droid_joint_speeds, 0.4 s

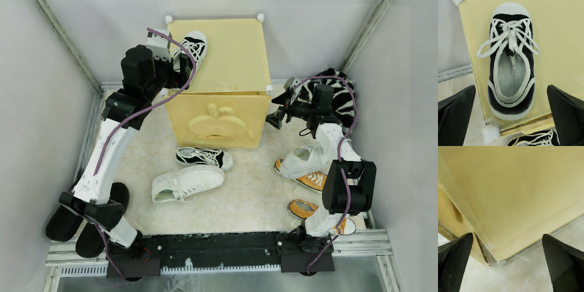R joints -5 98 71 -2 -62 -25, 445 -202 225, 49 84 -22, 86 -51 -2, 86. L joints -25 97 118 -34 -5 -1, 452 120 440, 93 -31 -22, -32 -95 0, 85. Camera -113 4 996, 47 -1 -88, -3 -100 0

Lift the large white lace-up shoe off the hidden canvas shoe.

[0.00, 0.00, 0.00, 0.00, 0.00, 0.00, 0.00, -0.19, -0.32, -0.29, -0.15, -0.23, 0.13, 0.00]
